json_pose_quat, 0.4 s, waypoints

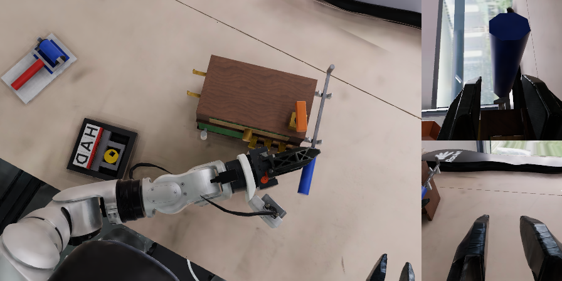R 236 -265 141, 96 18 -21, 18 -98 0, 30. L 326 -97 96, 72 -70 -1, 0 2 -100, 35. Camera 146 -27 832, 17 10 -98, 50 -87 0
{"right": {"position": [0.236, -0.265, 0.141], "rotation": [0.058, -0.775, -0.070, -0.626], "gripper": 0.030}, "left": {"position": [0.326, -0.097, 0.096], "rotation": [0.278, -0.273, 0.657, -0.646], "gripper": 0.035}}

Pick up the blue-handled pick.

{"right": {"position": [0.236, -0.266, 0.141], "rotation": [0.059, -0.774, -0.069, -0.626]}, "left": {"position": [0.297, -0.069, 0.103], "rotation": [0.279, -0.272, 0.657, -0.645], "gripper": 0.036}}
